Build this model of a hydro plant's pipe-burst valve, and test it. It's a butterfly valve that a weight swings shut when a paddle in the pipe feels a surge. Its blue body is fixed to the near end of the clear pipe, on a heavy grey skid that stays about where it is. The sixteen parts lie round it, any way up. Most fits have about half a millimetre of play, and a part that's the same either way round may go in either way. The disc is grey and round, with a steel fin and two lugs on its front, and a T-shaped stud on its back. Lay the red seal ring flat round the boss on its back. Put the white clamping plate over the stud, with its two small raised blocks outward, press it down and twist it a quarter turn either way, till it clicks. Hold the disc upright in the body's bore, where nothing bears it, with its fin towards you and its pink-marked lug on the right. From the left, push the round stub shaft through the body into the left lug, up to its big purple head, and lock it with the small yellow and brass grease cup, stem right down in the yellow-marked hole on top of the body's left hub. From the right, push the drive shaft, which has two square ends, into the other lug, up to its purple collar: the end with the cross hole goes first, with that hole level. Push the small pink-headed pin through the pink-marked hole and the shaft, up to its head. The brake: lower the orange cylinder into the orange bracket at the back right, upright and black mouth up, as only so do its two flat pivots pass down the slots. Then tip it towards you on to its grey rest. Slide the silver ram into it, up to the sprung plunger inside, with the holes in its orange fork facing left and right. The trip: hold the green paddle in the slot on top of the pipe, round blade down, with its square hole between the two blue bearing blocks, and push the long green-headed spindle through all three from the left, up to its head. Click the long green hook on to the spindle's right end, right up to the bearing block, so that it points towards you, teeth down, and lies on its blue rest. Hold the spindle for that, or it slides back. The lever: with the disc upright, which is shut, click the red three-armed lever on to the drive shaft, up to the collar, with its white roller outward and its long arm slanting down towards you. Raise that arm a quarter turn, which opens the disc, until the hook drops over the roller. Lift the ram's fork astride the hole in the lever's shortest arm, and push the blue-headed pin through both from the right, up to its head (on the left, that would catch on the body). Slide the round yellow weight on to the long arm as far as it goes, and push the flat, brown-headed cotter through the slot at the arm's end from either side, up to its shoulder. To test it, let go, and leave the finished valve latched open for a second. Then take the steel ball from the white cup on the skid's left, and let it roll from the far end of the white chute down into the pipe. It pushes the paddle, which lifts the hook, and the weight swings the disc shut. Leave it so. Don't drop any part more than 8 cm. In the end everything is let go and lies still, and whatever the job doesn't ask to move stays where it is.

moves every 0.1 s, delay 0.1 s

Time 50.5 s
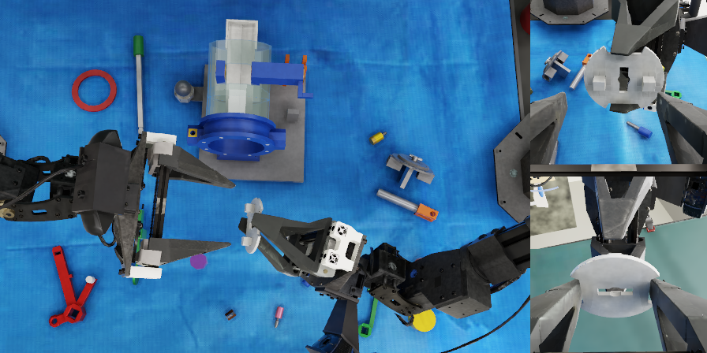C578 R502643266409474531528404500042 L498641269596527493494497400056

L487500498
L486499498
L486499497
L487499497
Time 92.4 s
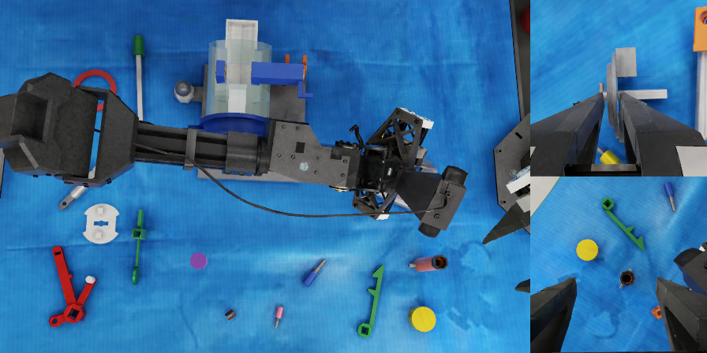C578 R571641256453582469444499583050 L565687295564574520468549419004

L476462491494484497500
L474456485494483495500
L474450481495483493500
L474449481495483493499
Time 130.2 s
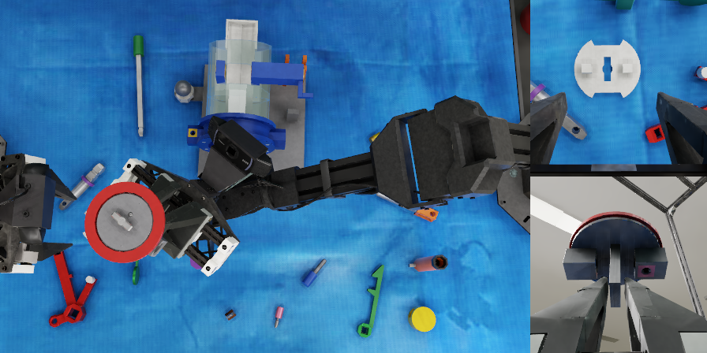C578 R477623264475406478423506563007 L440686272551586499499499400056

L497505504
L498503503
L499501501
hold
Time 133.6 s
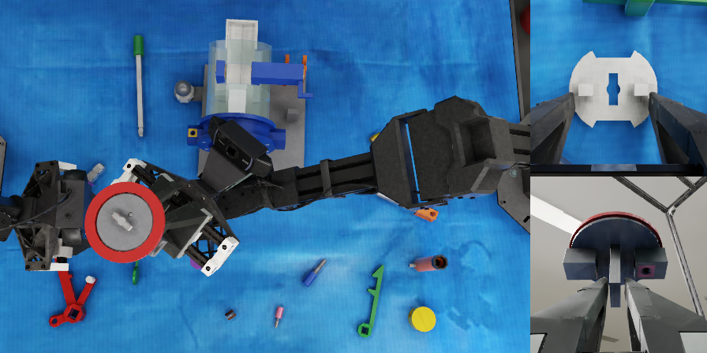C578 R477623264475406478423506563007 L446699273550587500501499400045

hold
hold
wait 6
L500493500
L500486500
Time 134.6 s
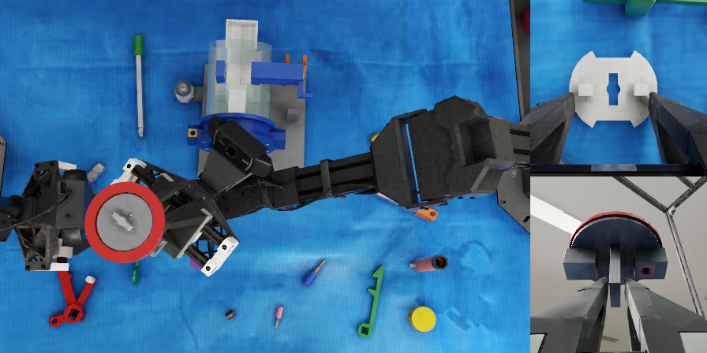C578 R477623264475406478423506563007 L446699273550587500501499400045

L503477498499498498490
L504471497498496497490
L505456493499495495490
L505444489500495494490
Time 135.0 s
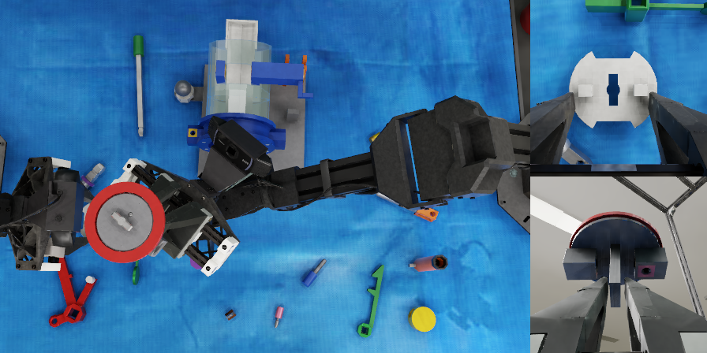C578 R477623264475406478423506563007 L446691274551586502498504400045

L498437482497498497490
L491436478495501500490
L486437476492505502490
L484436474490509502490
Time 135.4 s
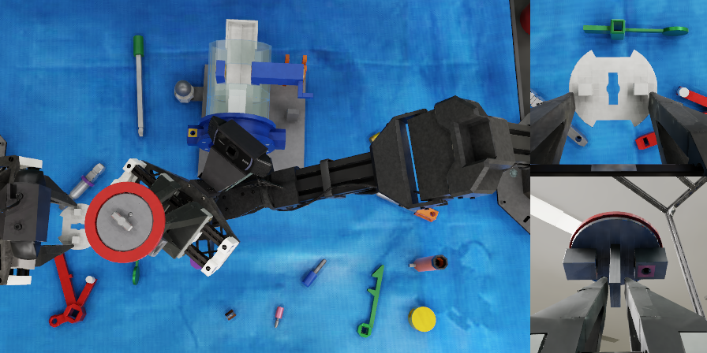C578 R477623264475406478423506563007 L444671268553585501498503400045

L487434476489511500490
L490432478489512499490
L496430483490512496490
L499429487491512493490
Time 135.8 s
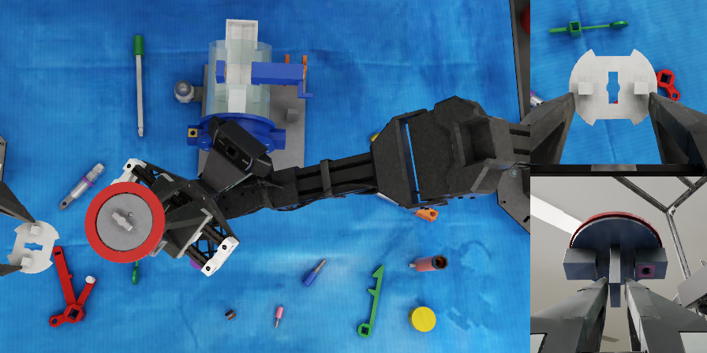C578 R477623264475406478423506563007 L438650260550585484482493402045

L503428492492511491490
L506427495493510491490
L512427500497509491490
L517429503500508492490
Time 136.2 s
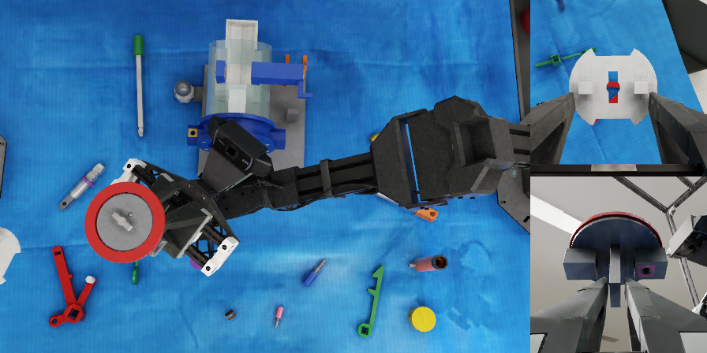C578 R477623264475406478423506563007 L438626257553579470465488407045

L532438509504504495490
L544447513508501498490
L547465515509500501490
L545478514508500502490
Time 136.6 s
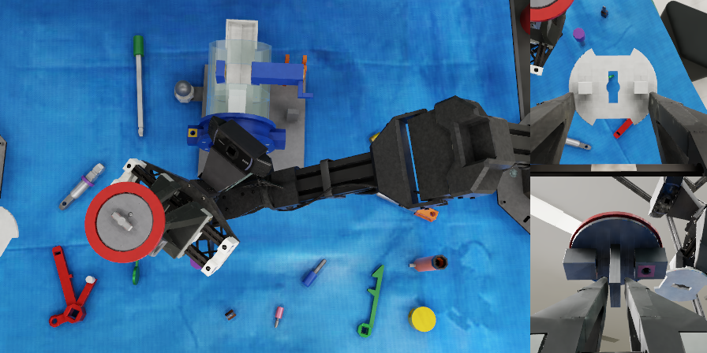C578 R477623264475406478423506563007 L449607260554580472458497410045

L543486514507500502490
L531489510504499501490
L530493508503504500490
L532496505503508499490
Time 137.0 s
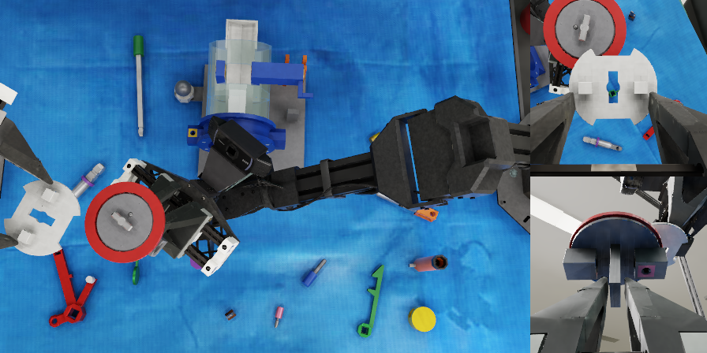C578 R477623264475406478423506563007 L461604264549584479455504411045

L533497506503508499490
L523495505501505498490
L517497501500507497490
L515498498499510495490
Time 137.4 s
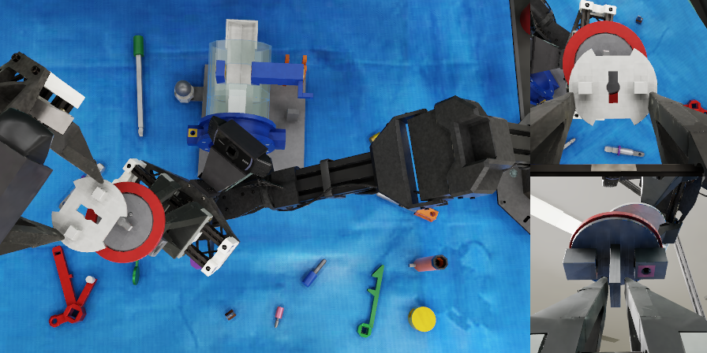C578 R477623264475406478423506563007 L470605265545586477445507417045

L516498497498510495490
L511496499498505496490
L507498501498501497490
L504499502498499497490
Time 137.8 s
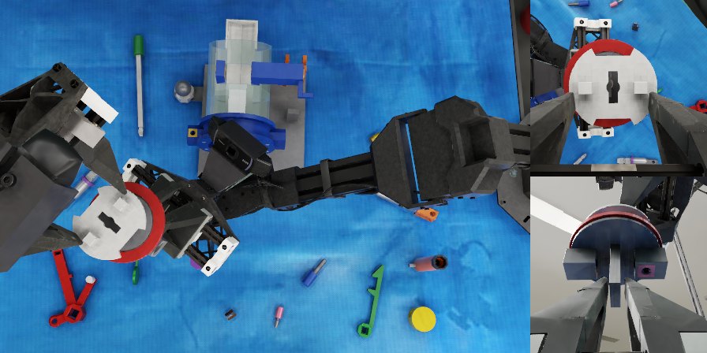C578 R477623264475406478423506563007 L473607264544585472436508424045

L504502502498499497490
L503503503499498498490
L502501503499498498490
L502500503499498498490
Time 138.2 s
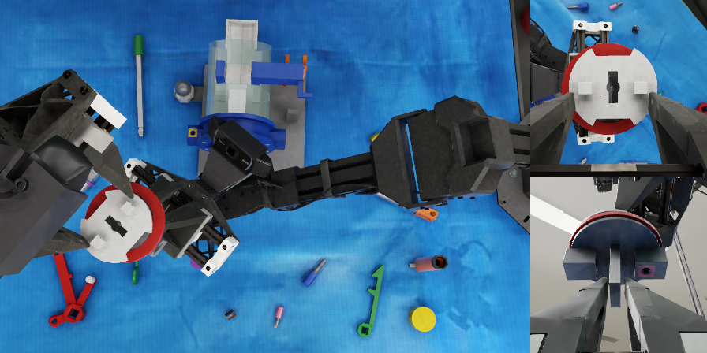C578 R477623264475406478423506563007 L474609263544585471436508424045

L502500503499499497490
L502498503499499497490
L501495503498498497490
L500494503498498497490
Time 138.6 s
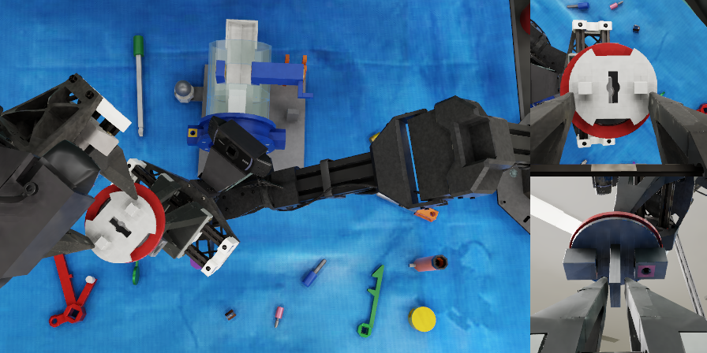C578 R477623264475406478423506563007 L475611263544585471436508424045

L501495504499498498490
L501494504
L501494503499498498490
L500494503
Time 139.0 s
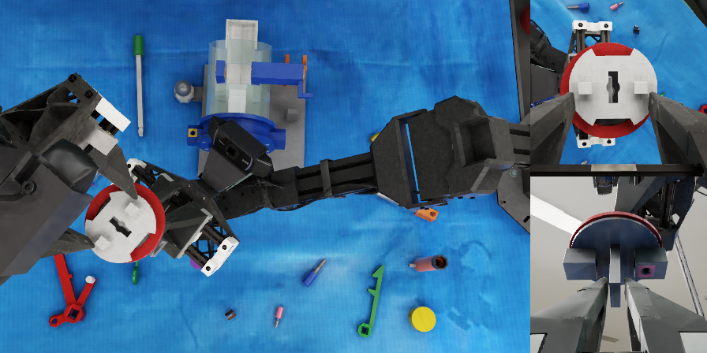C578 R477623264475406478423506563007 L475611263545585471436508424045

L501495502
L501496501
L501498500
L500498499
